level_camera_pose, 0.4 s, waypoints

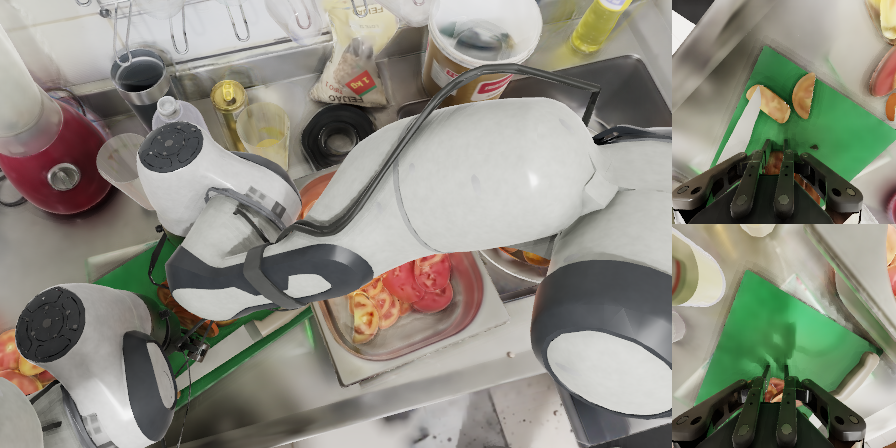R -191 837 230, -4 99 -11, 90 -1 -44, 25. L -238 839 128, 6 99 13, -92 0 40, 24. Camera 870, 0 94 35, 100 0 0
R452709308496599489590499456025 L441710282506599513408500540024

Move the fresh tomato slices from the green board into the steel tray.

R450703303490597477591499459024 L441710282505599513408500540024
